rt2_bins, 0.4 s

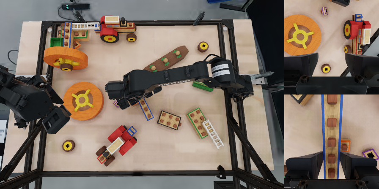R -34 -11 61, 0 -1 -100, -45 90 -1, 32. L -108 224 279, -12 -29 -95, -72 -63 28, 51. Camera -172 -22 805, 20 0 -98, -1 -100 0

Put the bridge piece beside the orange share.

0 128 127 123 128 128 128 255 128 128 128 128 128 128 90
